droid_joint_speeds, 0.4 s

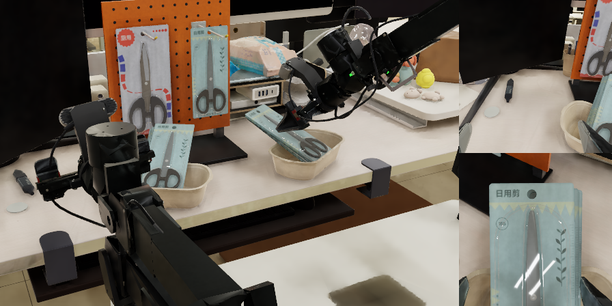R joints 21 81 43 -4 -5 -5, 358 -148 96, 65 35 -67, 47 -88 0, 88. L joints 2 2 1 -2 1 -5, 246 304 155, 100 -1 -7, 0 -100 9, 89. Camera -582 487 517, 81 -42 -40, -46 -89 0

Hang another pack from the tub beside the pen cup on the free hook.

[-0.03, 0.00, 0.00, -0.01, -0.04, -0.02, 0.00, 0.00, 0.00, 0.00, 0.00, 0.00, 0.00, 0.00]
